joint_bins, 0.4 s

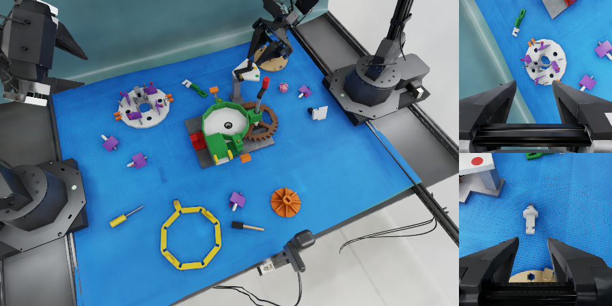R joints -70 16 45 79 54 -145, 238 -205 50, -15 80 -58, 98 20 1, 32. L joints 21 -46 36 0 63 60, 88 243 298, 22 -54 -81, -72 47 -51, 40. Camera -331 135 646, 42 -20 -89, -39 -92 2

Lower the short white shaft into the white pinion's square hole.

128 128 128 128 128 127 127 128 128 128 128 128 128 160
